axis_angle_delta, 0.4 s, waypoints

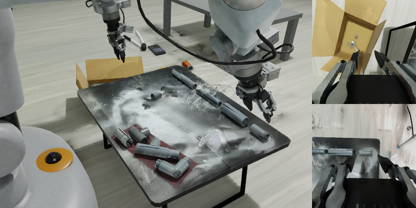R 633 -212 343, 45 0 -89, -2 -100 -1, 63. L 528 462 276, 15 0 -99, 3 -100 0, 42. Camera 28 -651 823, 44 72 -54, 85 -52 0

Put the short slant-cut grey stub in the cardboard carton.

right position: 0.0 0.0 0.0; rotation: -0.30 0.42 0.86 0.1; gripper: 6.4
left position: -0.4 -4.6 5.3; rotation: 0.15 0.35 -0.92 12.4; gripper: 4.3
